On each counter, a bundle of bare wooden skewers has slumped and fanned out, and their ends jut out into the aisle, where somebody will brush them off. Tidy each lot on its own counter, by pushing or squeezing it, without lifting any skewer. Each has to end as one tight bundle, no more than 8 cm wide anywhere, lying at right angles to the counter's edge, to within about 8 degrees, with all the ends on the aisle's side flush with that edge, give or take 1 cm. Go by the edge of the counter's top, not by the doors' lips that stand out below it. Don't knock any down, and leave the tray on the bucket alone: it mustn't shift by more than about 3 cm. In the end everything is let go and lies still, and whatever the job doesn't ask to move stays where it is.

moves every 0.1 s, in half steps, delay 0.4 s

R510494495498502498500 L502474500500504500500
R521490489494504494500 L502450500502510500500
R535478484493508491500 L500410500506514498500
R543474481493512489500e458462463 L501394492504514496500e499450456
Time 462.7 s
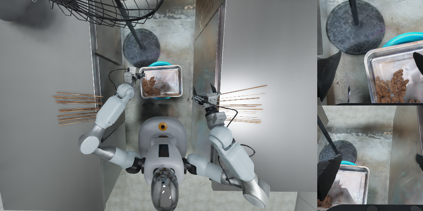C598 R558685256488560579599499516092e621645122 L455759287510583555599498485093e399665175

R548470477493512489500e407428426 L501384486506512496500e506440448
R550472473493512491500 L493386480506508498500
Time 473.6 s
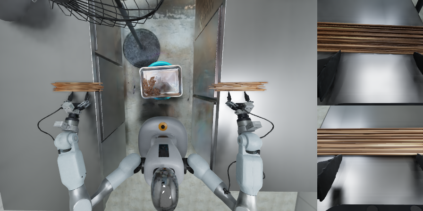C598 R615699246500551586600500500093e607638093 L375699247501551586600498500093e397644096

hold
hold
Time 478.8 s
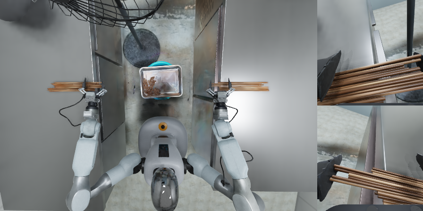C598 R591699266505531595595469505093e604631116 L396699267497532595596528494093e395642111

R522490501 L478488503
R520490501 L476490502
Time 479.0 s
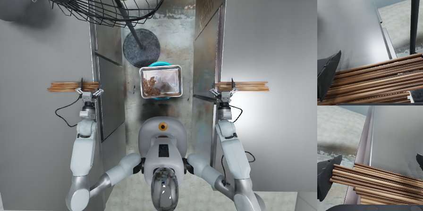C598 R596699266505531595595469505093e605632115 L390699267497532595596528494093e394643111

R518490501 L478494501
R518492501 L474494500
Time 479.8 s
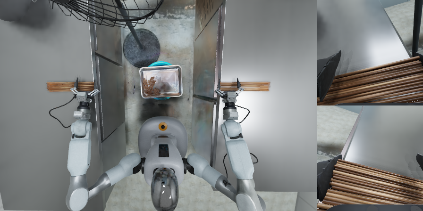C598 R601698266506530595595469504093e607634113 L387698267497531595596528494093e393643110

R484470445 L520472445
R480464435 L520464435
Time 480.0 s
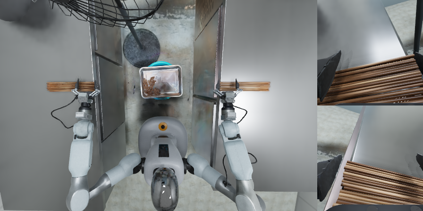C598 R596696263506531595595470504093e605633111 L391696264496531595596528495093e395642108

R485456425 L517458427
R488446415 L512446417
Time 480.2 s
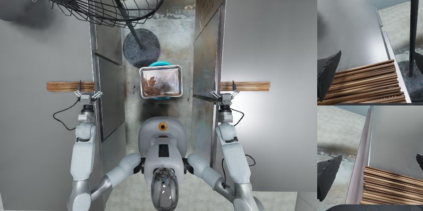C598 R592693259505531595595469505093e603633105 L394693259496531595596528495093e398641102

R494432437 L506434438
R498430464 L502432464
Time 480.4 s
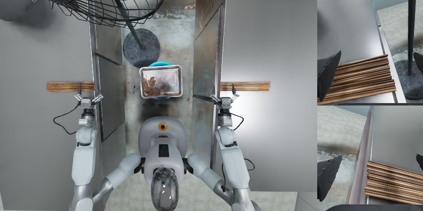C598 R591691254505530595595469505093e602633099 L395691254496531595596528495093e400641096

R503452486e496514470 L501454486
R500470496e505510488 L500470496
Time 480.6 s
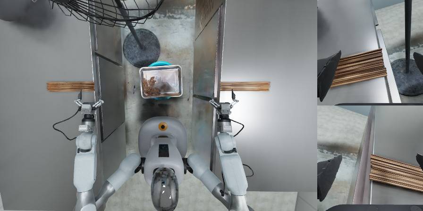C598 R590687246505531595595470505093e600635089 L397687246496532595596528494093e405641088

R498490500 L502492500
R498490502 L502492500
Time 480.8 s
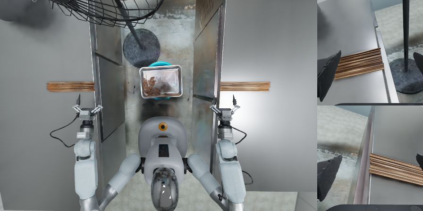C598 R590682241505532595595470505093e597637082 L397682242497532595596527494093e408641082

R498492502 L502492500
R498492500 L502492500
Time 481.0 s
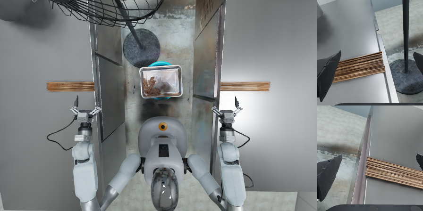C598 R590680241505531595595470505093e597638080 L397679242496531595596528495093e409641081

R500494500 L502494500
R500494500 L502496500
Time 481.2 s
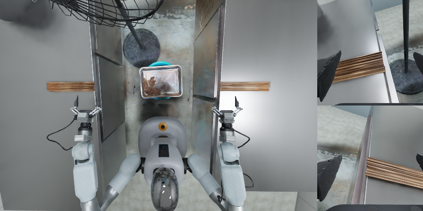C598 R590679241505531595595470505093e597638080 L397679242496531595596528495093e409642081

hold
hold
hold
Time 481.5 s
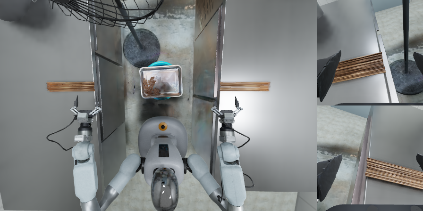C598 R590679241505530595595469505093e598638080 L397679242496531595596528495093e409642081

hold
hold
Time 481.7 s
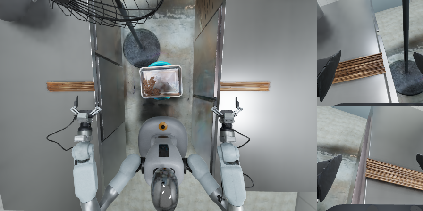C598 R590679241505530595595469505093e598638080 L397679242496530595596528495093e409642081

hold
hold
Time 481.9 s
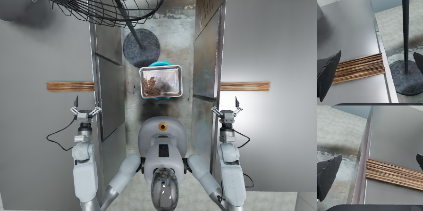C598 R590679241505530595595469505093e598638080 L397679242496530595596528495093e409642081

hold
hold
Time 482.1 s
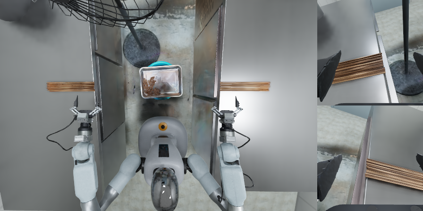C598 R590678241505530595595469505093e598638080 L397679241496530595596528495093e409642081

hold
hold
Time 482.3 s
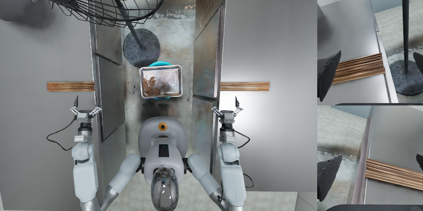C598 R590678241505530595595469505093e598638080 L397679241496530595596528495093e409642081

hold
hold
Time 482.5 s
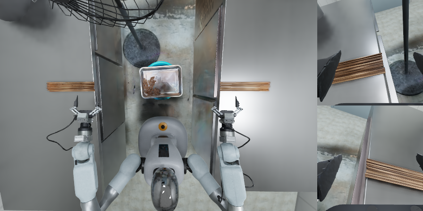C598 R590678241505530595595469505093e598638080 L397679242496530595596528495093e409642081

done
